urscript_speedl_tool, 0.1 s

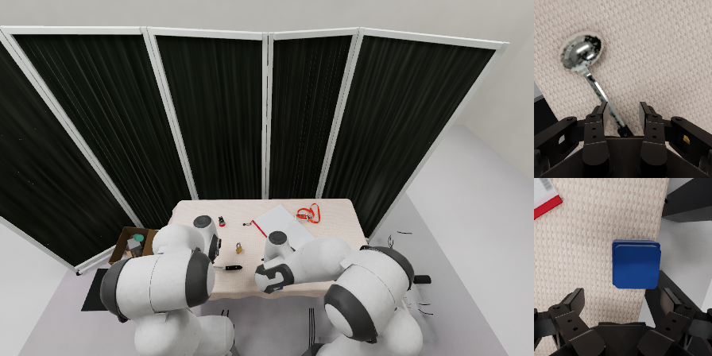R 40 1081 412, -5 100 -4, 18 -3 -98, 85. L -239 1068 491, -1 100 2, 39 -1 92, 37. Camera 1158, 1 71 70, 100 -2 0

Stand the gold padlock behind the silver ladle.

speedl(in_tool([0.027, 0.018, 0.012, -0.01, 0.08, -0.02]), a=5) # right
rq_move(0) # right
speedl(in_tool([-0.016, 0.043, -0.022, -0.02, 0.01, 0.73]), a=5) # left
rq_move(131) # left
